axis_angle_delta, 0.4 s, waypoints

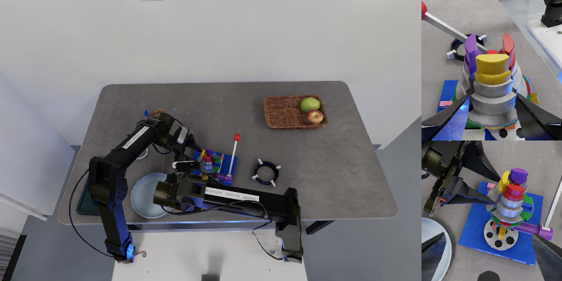R 205 36 252, 72 -1 -70, -1 -100 1, 84. L 318 29 172, -23 -83 -51, -96 27 -1, 44. Camera -121 -34 986, 53 2 -85, -1 -100 -3

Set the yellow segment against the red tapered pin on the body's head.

right position: 0.0 0.0 0.0; gripper: 8.5
left position: 0.0 -0.1 0.2; rotation: -1.00 0.02 0.07 1.1; gripper: 0.0
